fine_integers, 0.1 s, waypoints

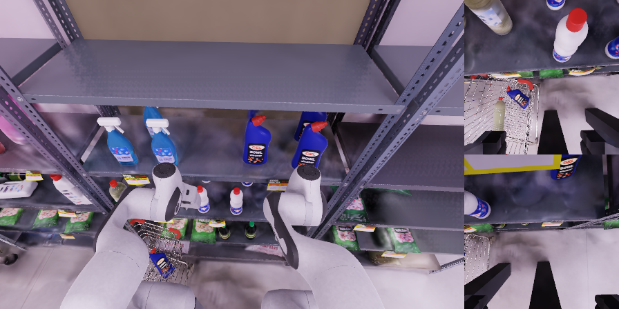R 334 -227 317, 4 0 -100, -2 -100 0, 78. L 339 231 306, 7 6 -100, -5 -100 -7, 56. Camera -82 -20 1149, 64 4 -76, 5 -100 0
33418,-22702,31746,-31381,380,-569,7782,33859,23131,30644,-30729,819,-1042,5624

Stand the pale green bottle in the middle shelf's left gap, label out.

33418,-22702,31746,-31381,380,-569,7800,34121,25393,25626,-28856,1708,-1902,5577
